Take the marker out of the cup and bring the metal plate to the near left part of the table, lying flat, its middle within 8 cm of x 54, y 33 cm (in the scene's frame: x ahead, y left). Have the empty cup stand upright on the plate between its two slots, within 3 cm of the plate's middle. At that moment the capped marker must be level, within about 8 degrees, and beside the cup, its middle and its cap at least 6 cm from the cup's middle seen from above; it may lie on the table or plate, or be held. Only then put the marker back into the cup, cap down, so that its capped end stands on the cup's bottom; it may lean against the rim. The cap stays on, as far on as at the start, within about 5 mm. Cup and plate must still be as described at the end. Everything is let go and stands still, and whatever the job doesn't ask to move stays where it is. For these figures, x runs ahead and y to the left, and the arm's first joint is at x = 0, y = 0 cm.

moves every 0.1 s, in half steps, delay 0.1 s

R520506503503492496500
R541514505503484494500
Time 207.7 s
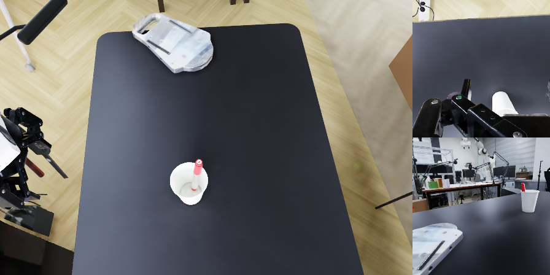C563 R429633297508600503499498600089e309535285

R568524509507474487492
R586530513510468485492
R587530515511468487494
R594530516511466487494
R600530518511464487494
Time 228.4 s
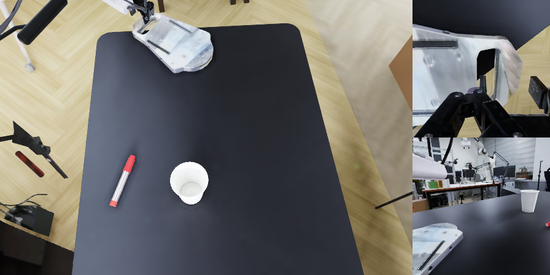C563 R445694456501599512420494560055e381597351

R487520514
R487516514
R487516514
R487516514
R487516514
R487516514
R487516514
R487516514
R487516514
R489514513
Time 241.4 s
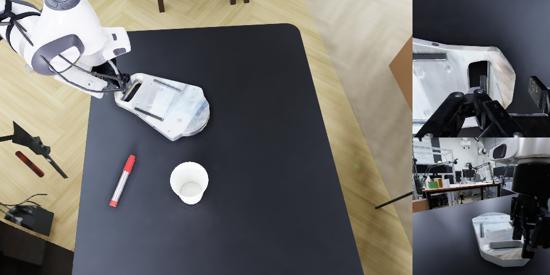C563 R434695388505600509411500545054e375551322

R556444418494502497500
R559464406494500497500
R560474403494496497500
R559476406494494497500
R560474408494494497500
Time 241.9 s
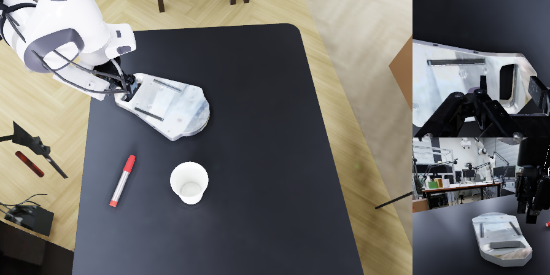C563 R442684375506600506412503547054e371544313

R560470408495494498500
R559470410495494498500
R559468410495494498500
R559470410494494497500
R559470410494492497500
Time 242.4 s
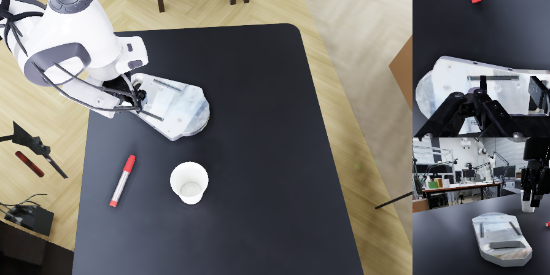C563 R452679360507600503412505548054e370542308

R559470410494492497495
R561470409495492498495
R561470409496494497500
R562470411496494497500
R563470410495494498500
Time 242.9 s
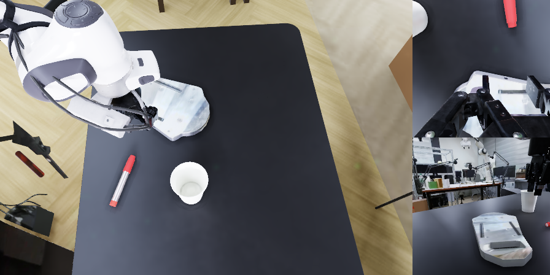C563 R460674344509600500412508547049e370540302

R564470412495492498500
R567468413495492498500
R570470414494492497500
R570470414494494497500
R555478437496494497500
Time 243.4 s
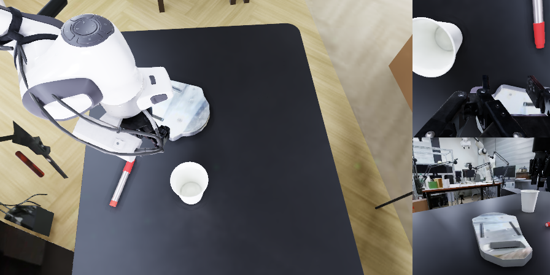C563 R469669329510599498412510547049e369539298

R551494446495494498500
R549506452495492498500
R550514453495492498500
R551518455496494500500
R553520459495494498500
